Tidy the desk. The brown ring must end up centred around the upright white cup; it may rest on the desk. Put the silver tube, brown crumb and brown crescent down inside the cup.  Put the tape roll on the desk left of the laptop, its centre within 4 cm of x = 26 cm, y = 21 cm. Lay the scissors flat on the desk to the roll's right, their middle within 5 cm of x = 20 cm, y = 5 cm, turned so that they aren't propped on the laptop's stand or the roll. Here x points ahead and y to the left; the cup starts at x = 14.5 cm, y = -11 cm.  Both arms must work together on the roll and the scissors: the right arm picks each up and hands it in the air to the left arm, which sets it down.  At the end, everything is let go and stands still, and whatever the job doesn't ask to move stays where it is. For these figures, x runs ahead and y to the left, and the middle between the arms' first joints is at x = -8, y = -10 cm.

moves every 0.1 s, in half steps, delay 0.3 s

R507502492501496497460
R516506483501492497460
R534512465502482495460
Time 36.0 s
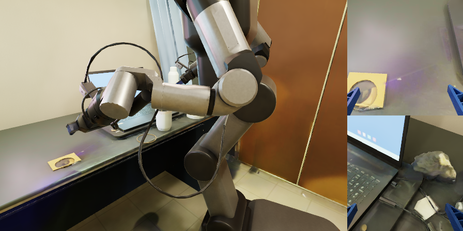C520 R495562542421559515519501598102e607508499 L425567400439558554565498576102e533524359

R547518451502476490468
R534514466500484491481
R534512465501484493493
R541514454503478492500
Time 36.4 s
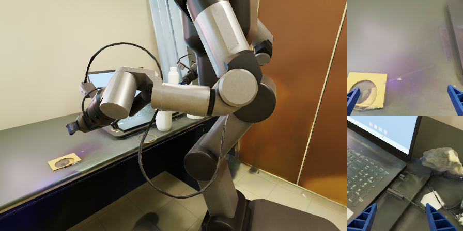C520 R499564537421561508510500600050e611504500 L425567400439558554565498576102e533524359

R548518453502478490500
R548516453502478490500
R549516447502476490500
R545516452500478491500
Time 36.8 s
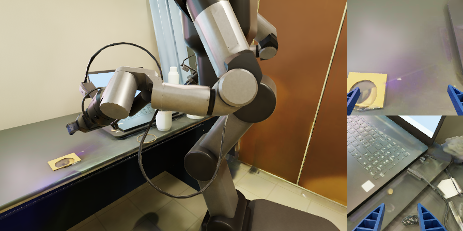C520 R507567529424565498496498600037e616497502 L425567400439558554565498576102e533524359

R547516451500478491500
R549518447502476490500
R547518451502478490500
R545518452500480491500
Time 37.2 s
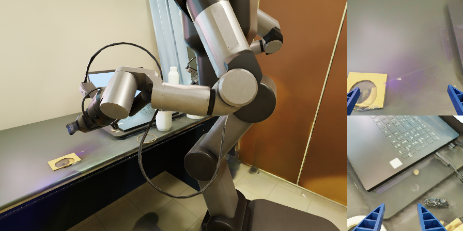C520 R516569519430570487479497598037e620490503 L425567400439558554565498576102e533524359

R548522448500478491500
R546522449500480491500
R527512470499490494500
R521512476500492496500
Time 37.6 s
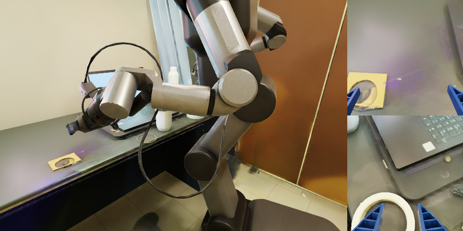C520 R527574508438575476461498592037e622485504 L425567400439558554565498576102e533524359

R525516474501490497500
R526516471500490496500
R520514478500494496500
R516510483499494498500
